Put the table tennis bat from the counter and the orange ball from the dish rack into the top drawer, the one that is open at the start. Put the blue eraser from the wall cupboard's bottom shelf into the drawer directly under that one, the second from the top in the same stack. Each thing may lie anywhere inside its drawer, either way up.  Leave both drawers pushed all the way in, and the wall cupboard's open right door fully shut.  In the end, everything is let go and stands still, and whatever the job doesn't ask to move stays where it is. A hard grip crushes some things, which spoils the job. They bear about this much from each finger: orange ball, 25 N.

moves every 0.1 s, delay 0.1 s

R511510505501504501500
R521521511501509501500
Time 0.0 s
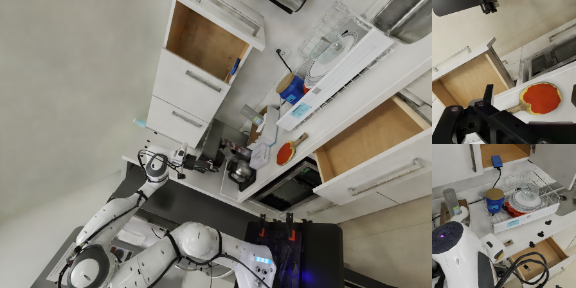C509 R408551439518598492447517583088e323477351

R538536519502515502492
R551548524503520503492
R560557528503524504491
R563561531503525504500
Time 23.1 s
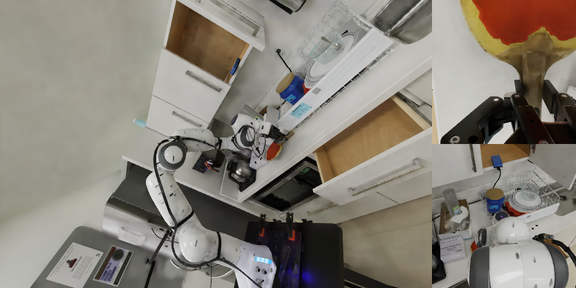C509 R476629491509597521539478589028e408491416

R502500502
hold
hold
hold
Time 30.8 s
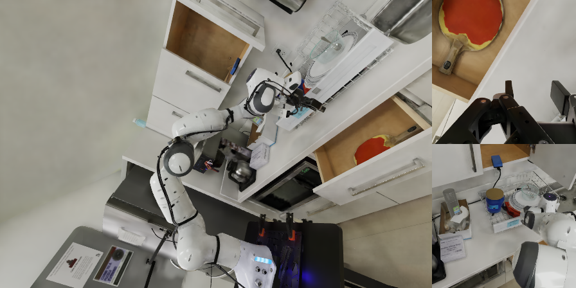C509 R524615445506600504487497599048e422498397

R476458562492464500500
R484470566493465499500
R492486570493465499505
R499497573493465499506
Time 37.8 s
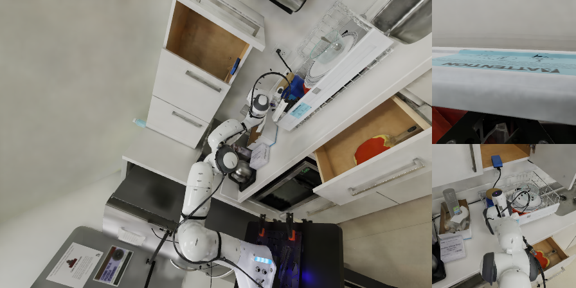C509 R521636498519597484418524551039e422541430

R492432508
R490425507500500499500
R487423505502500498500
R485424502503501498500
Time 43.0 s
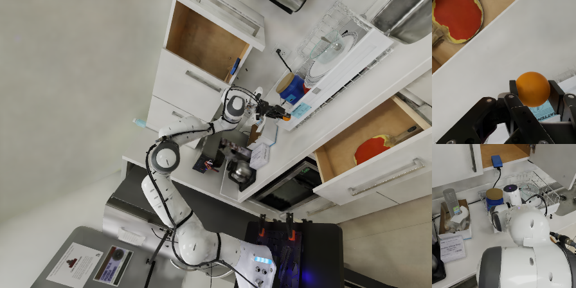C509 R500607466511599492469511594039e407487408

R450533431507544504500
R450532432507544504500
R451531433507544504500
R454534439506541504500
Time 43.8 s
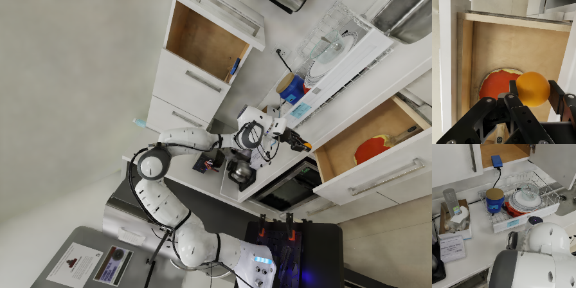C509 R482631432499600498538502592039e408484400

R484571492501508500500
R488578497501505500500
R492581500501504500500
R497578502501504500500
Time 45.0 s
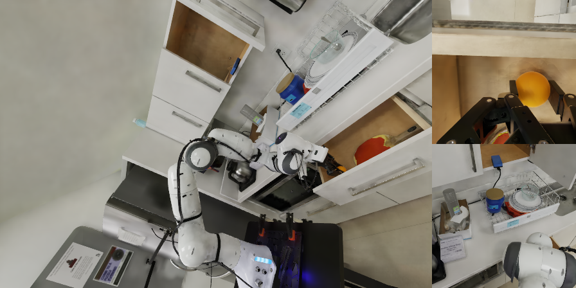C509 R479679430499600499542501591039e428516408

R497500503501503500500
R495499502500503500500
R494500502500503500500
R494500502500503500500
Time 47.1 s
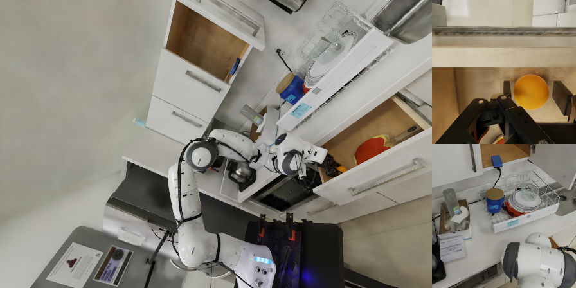C509 R478679431499600499544501590052e428516409

R500484498
R500467498
R500441497
R498421495
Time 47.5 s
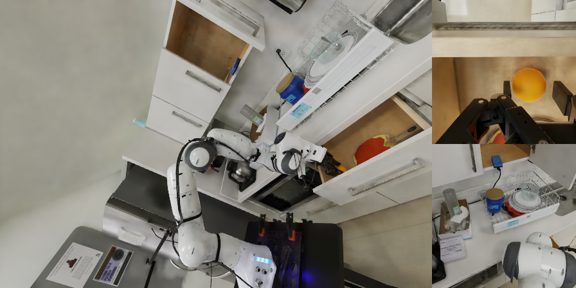C509 R480674430500600500545500589052e426511407

R497416484502499501490
R496419473504499500490
R497439449510498497478
R499459430514497495485
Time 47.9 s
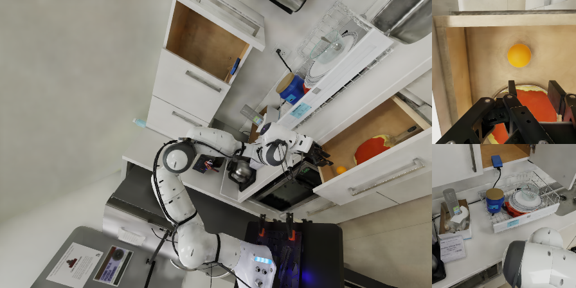C509 R483651426502600504546496589038e420496397

R502477419516497493473
R502489434513497493483
R505495440513498492485
R505496463511497493492
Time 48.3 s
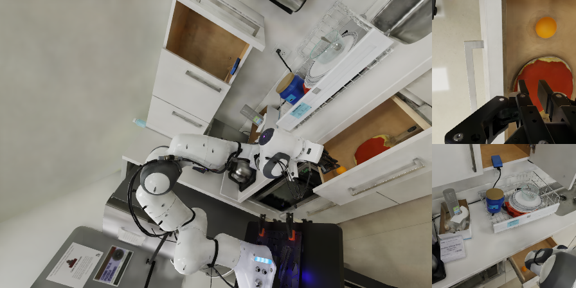C509 R484645402507598517546481587011e417490373

R508500460513497491489
R508503472510498493488
R511507458513499491489
R511524458515499491500
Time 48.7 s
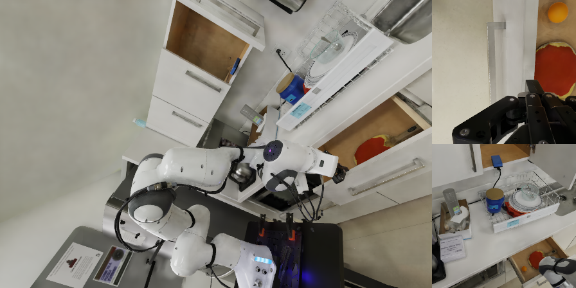C509 R485644389512595528544470585000e413493353

R511540456517499489500
R510562462518499489500
R511578471518499488500
R514579486516499489500
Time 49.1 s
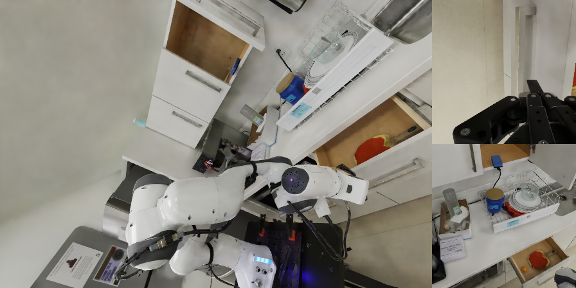C509 R483655374517590541541456580000e409507331

R518575497514500489500
R523556511510500491500
R525538521506500493500
R526522526503500494500
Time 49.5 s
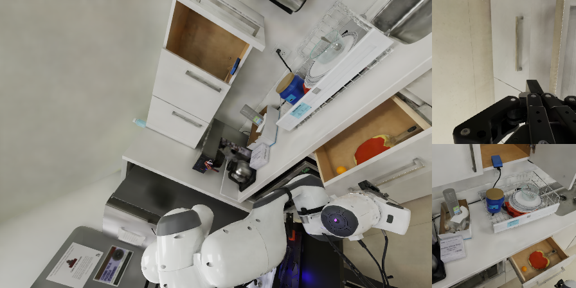C509 R484672374522583552539444573000e408528318

R524511527501499496500
R521508526499499497500
R519508524
R519508526
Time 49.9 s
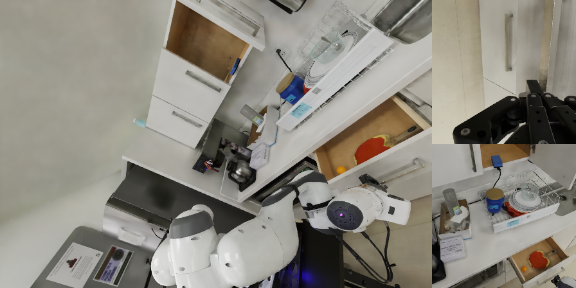C509 R489673381524581553536442573000e411534319

R520508530
R524509539500501499500
R527509546
R531508556503502498500
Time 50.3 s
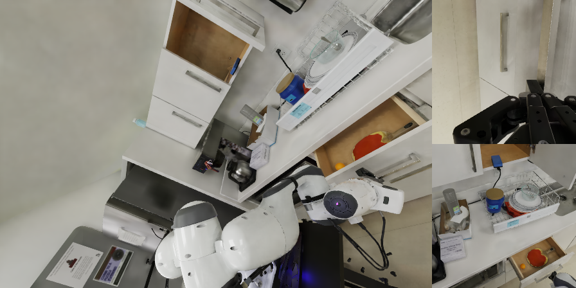C509 R492673388524582553535442574000e415535323

R534508564505502497500
R536508570506502497500
R537508573507502496500
R537508575508502496500
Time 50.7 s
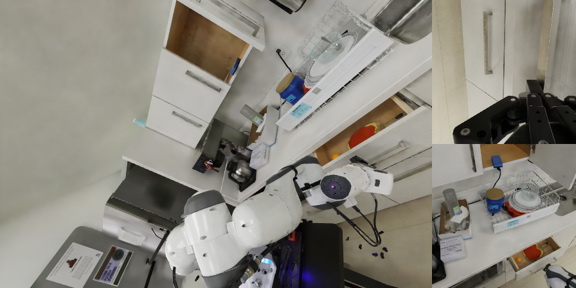C509 R500673404526579556533439572000e422540330

R536508575508503496500
R534509571508503497500
R532510567507503497500
R528510556506503498500
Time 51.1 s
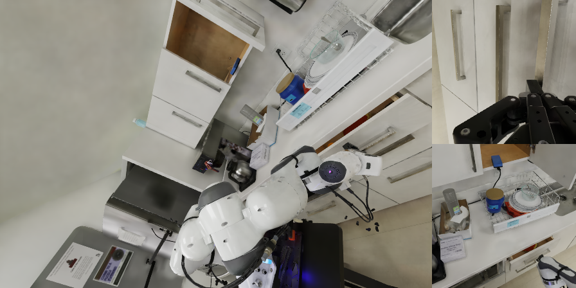C509 R508672423528574561531433567000e427547337

R524511547504503499500
R519511537502503500500
R516511530
R513511525
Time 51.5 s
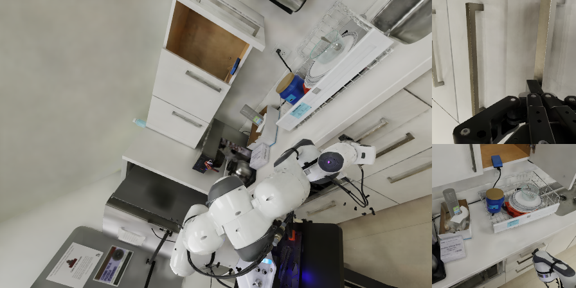C509 R514672434529571563530430565000e430552343

R512511522
R500500500500500500500
R500500500
hold
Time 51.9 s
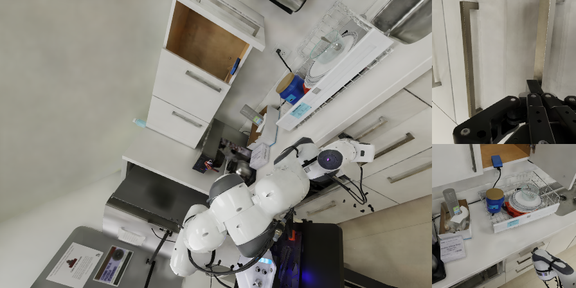C509 R515672434530571563531430564000e431552345

hold
R498503503
R498505506
R500508509
R501510512
R502512516
R503514519
R504516521
R505517523
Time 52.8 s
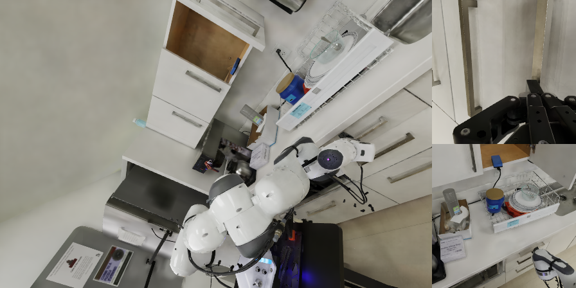C509 R515672434530571563531430564000e431552344

R505515523
R500500500
R500500500500500500500
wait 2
R498501501
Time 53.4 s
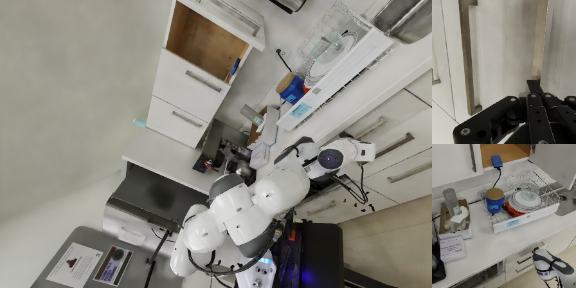C509 R516672434531571563531430564000e431553344

R498502501
R498502501
R495509496
R491517490
R489531486500500500514
R488543484500500500512
R492554488501499499521
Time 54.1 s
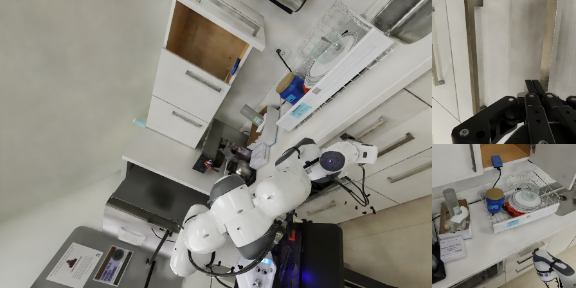C509 R513676431530572563532431564012e430556344

R497560494501499499512
R503564499502499498523
R506565502501500498515
R508560503501500498512
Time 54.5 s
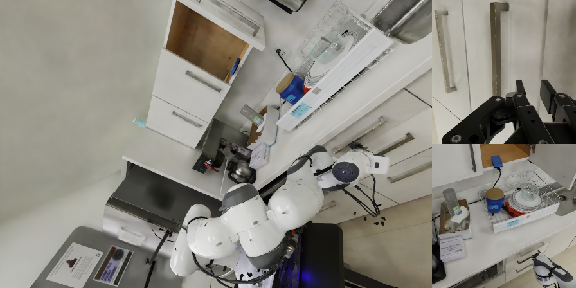C509 R511690429529571564532430564031e428566345

R509553505501501498505
R510536506
R512521506
R510513504
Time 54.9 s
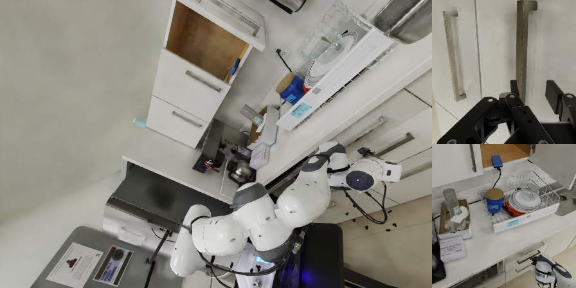C509 R512701430530570564532429563037e429573351

R506511501
R502511499
R501511499
R500510500
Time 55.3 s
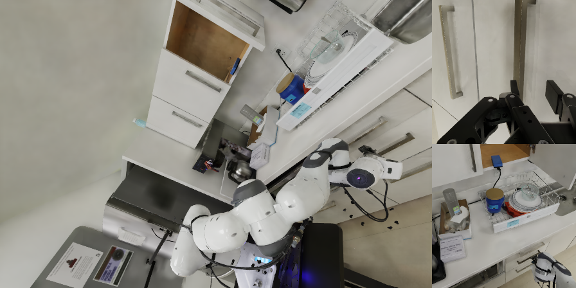C509 R513701430530570564531429563037e430573353

R500509500
R501507501
R501503501
hold
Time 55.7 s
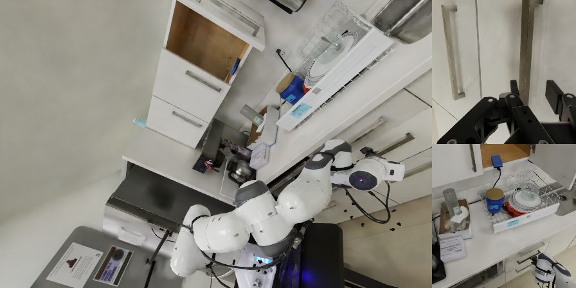C509 R513704430531570564531429563037e429575354

hold
hold
hold
hold
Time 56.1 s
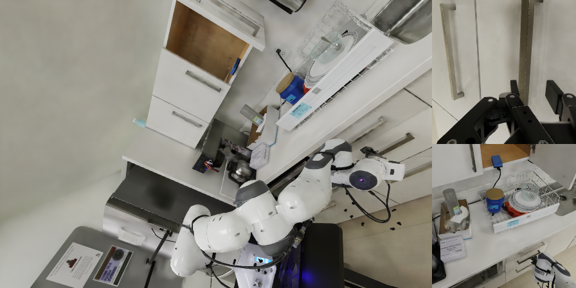C509 R513704431531570564531429563037e429575355

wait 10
R501504503
R503508508
R507514514
R512519518
R515520518498498499500
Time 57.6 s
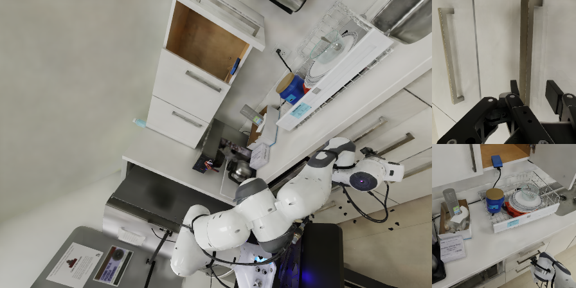C509 R513706433531569565533428561037e431575360

R517519517497498499500
R516516512497499498500
R513514508
R510511504
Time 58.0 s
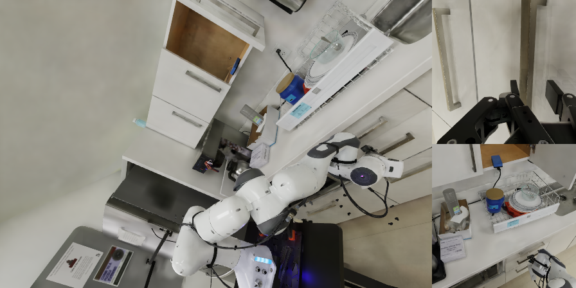C509 R515710438530570565532429562037e433575370

R507508500
R505506499
R503505499
R502506499
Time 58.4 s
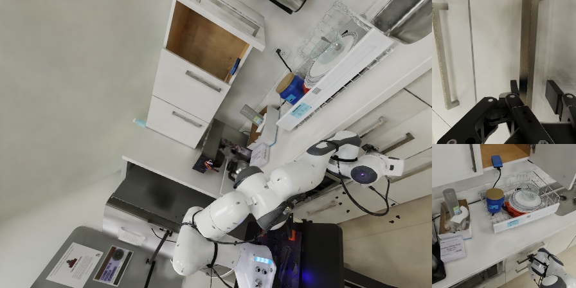C509 R517711438531570564532429563037e433576374

R501506500
R501506501500499500463
R500505502500499500463
R500504501500500500467
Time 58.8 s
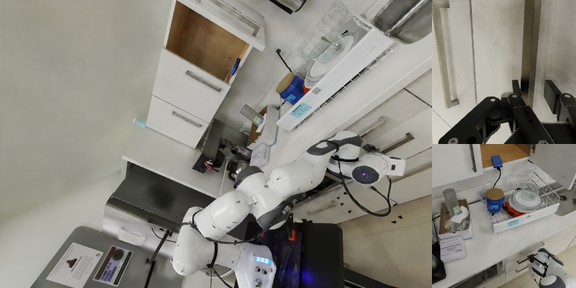C509 R517711438530570564530429564024e433576375

R500503501500501501476
R500498502501501501483
R500498502501501501483
R500498502501501501483
R500498502
R500498502
R500498502
R500498502
R498498498
R496498493
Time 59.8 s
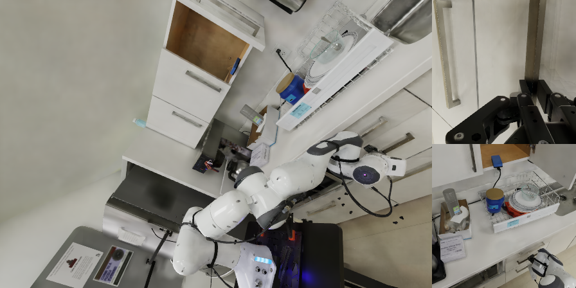C509 R517712437530571564530429564017e433576375

R490498481
R484498469
R474498451e502479457
R466497434e500473446
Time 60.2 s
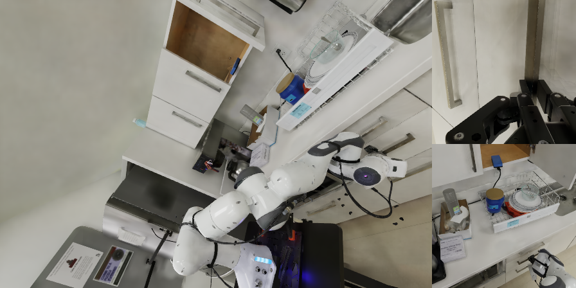C509 R516712435531570565531428563017e433575371

R460497421
R455497412
R453497407
R452497405497500501490
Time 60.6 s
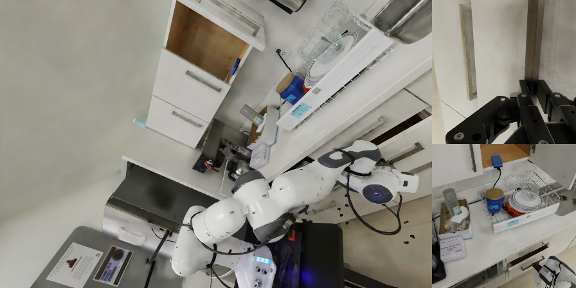C509 R507712418531568566530427561017e432570358

R453497406497500501490
R454497408496500501490e487468452
R456497411496500501490e487469458
R457497413496500501490
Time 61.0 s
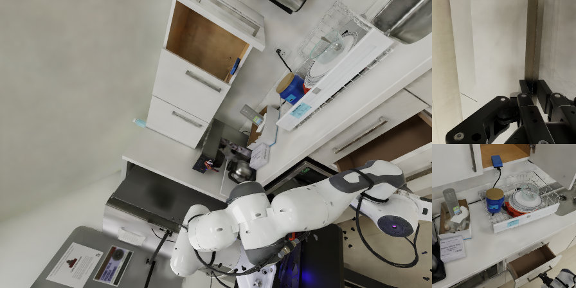C509 R496712395531568567530427561017e428565344

R462497423496500501490
R466497431496500500490
R476497450496500500490
R485497467496500500490e495487489
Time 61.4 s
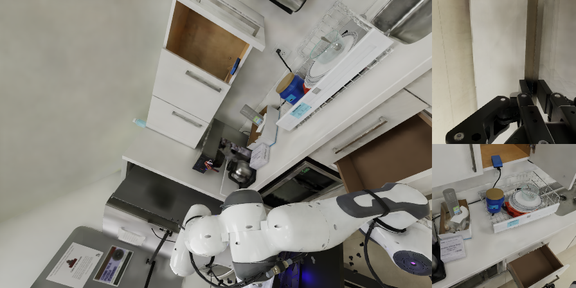C509 R487712377531568566531427561017e425560336

R492497481497499500490e499490495
R496497489
R497497492
R498497492
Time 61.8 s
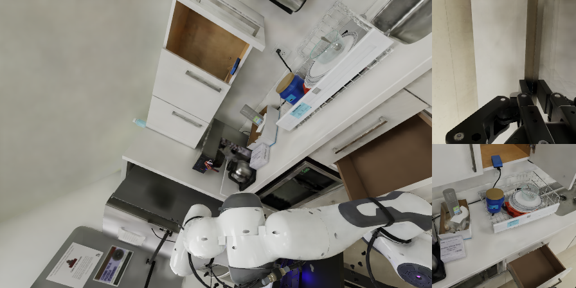C509 R486712375531569566531427561017e424559334

R497497492
R497497492
R498497492
R498497493
R498497494
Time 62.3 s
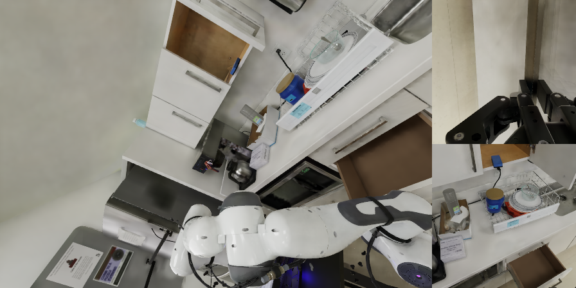C509 R486712374530570565531428563017e424559335

R499497496
R500497498
R501497499
R501497500
